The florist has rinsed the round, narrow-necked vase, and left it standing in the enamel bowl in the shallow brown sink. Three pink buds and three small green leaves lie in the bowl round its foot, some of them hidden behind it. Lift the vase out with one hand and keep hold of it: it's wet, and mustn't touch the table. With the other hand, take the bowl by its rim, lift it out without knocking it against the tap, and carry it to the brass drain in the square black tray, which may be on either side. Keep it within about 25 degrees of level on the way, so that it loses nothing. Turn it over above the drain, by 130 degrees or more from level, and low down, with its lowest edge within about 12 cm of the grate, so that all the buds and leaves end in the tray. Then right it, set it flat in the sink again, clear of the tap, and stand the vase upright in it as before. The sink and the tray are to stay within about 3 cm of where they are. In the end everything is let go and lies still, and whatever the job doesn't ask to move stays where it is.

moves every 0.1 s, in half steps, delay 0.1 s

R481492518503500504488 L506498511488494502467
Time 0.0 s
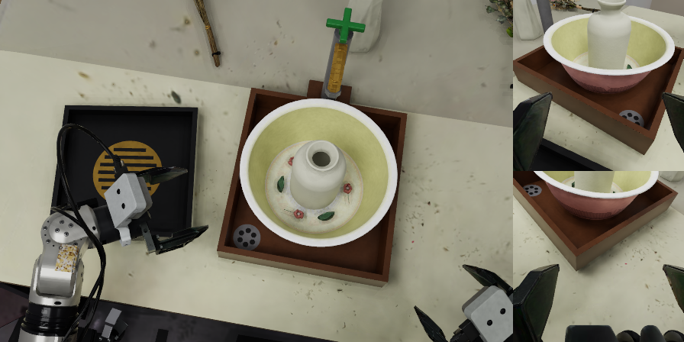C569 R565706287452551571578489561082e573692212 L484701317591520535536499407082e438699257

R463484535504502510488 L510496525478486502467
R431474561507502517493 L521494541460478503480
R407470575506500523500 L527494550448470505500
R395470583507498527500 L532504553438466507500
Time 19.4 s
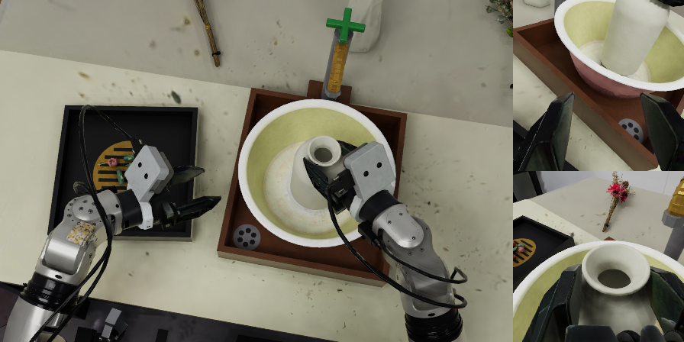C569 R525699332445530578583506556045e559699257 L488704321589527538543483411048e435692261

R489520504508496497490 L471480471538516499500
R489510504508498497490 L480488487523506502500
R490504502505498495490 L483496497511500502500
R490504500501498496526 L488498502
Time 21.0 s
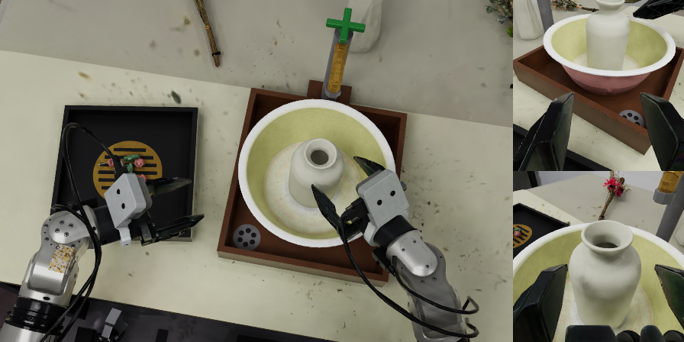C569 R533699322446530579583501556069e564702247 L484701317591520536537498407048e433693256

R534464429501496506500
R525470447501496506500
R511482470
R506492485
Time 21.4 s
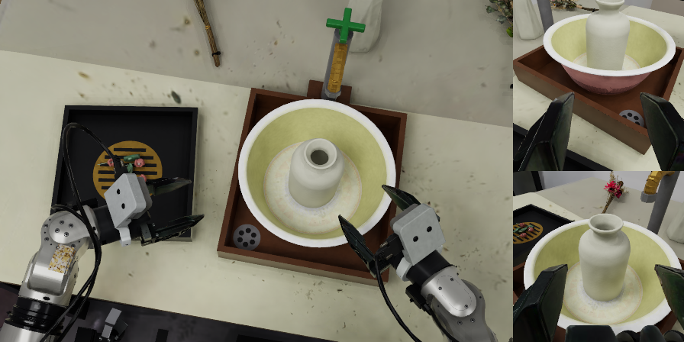C569 R539695312445528579582501557069e568701239 L484701317591520536537499407048e433693256

R499498492
R499500494
R497500494
R497502494
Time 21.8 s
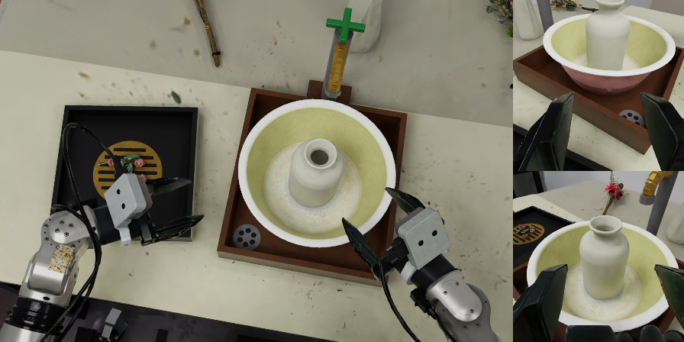C569 R539694312445527579582502557069e568701238 L484701317591520535537499407048e433693256

R499502496
hold
hold
hold
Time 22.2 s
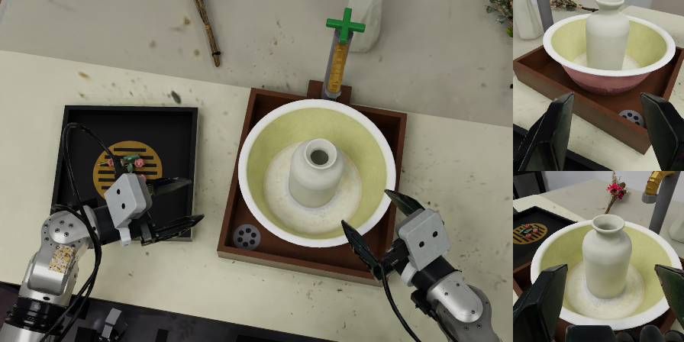C569 R539694311444527578582503558069e569701238 L484701317591520535537499407048e433693256

hold
hold
hold
hold
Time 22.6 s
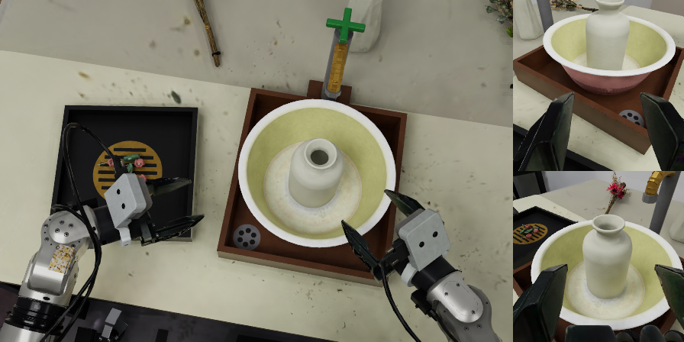C569 R539694311444527578582503558069e569701238 L484701317591520535537499407048e433693256

hold
hold
hold
hold
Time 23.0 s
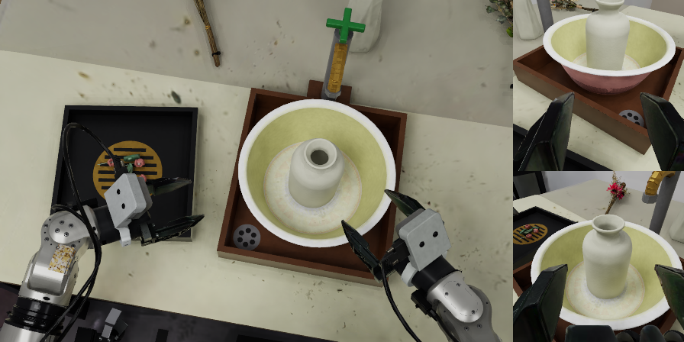C569 R539694311444527578582503558069e569701238 L484701317591520535537499407048e433693256

hold
hold
hold
hold
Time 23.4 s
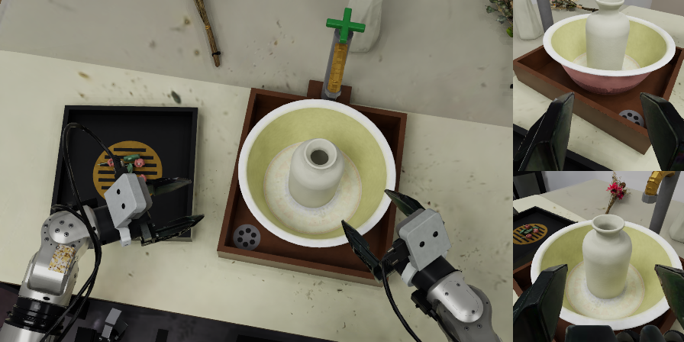C569 R539694311444527578582503558069e569701238 L484701317591520535537499407048e433693256

done
